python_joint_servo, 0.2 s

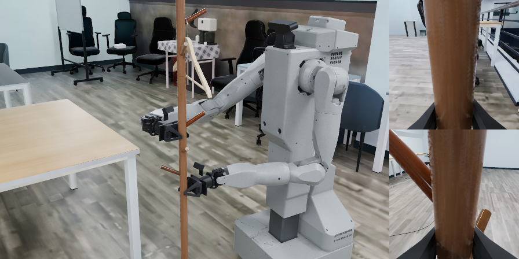R joints -55 -10 41 55 -37 -6 85, 679 120 996, -34 94 -1, 94 34 1, 34. L joints 6 6 -24 -86 7 -2 -37, 680 115 744, 97 24 2, 24 -97 -1, 34. Torso joints -415. Base. Head -4 17. Camera 1301 1422 1549, -43 -83 -34, -89 46 0
right.servo_j([-0.952, -0.175, 0.715, 0.954, -0.643, -0.108, 1.480])
right.gripper.move(0.034)
left.servo_j([0.100, 0.097, -0.423, -1.501, 0.117, -0.028, -0.650])
left.gripper.move(0.034)
torso.move(-0.415)
base.move(0.000, 0.000, 0.000)
head.move(-0.075, 0.292)

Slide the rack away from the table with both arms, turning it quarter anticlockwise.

right.servo_j([-0.951, -0.174, 0.715, 0.960, -0.645, -0.080, 1.480])
right.gripper.move(0.058)
left.servo_j([0.101, 0.097, -0.423, -1.493, 0.123, -0.028, -0.650])
left.gripper.move(0.058)
